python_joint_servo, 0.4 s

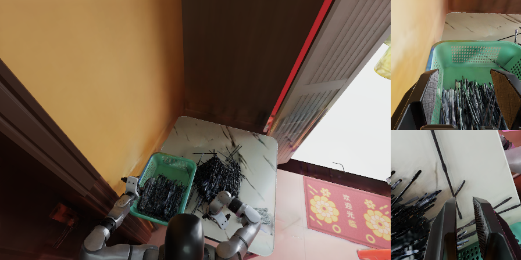R joints -65 -52 58 -5 -46 -78 53, 205 -104 79, -4 11 -99, -68 73 11, 15. L joints -21 118 -40 -24 -106 -15 -3, 331 234 248, 90 -25 -35, -26 -96 1, 49. Camera -56 -18 1102, 64 0 -77, 2 -100 1
right.servo_j([-1.139, -0.905, 1.017, -0.084, -0.811, -1.369, 0.930])
right.gripper.move(0.015)
left.servo_j([-0.359, 2.065, -0.693, -0.427, -1.847, -0.261, -0.044])
left.gripper.move(0.049)

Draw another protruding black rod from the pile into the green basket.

right.servo_j([-0.992, -0.866, 0.878, -0.116, -1.158, -1.542, 0.761])
left.gripper.move(0.050)
